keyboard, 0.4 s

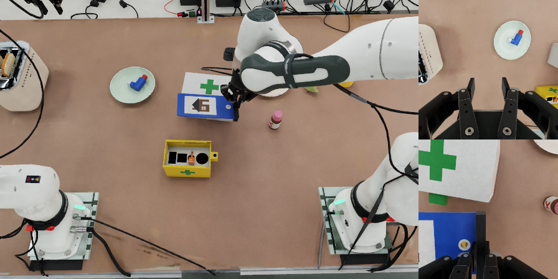R 92 848 550, -9 99 -9, 100 9 2, 14. L -497 638 765, 6 100 -2, 100 -6 -7, 48. Camera 1070, 0 90 44, 100 0 0

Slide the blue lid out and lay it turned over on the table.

R> a30 r12 w36 k1 q1 j2 x14 L> d40 f14 s12 q1 l8 x3
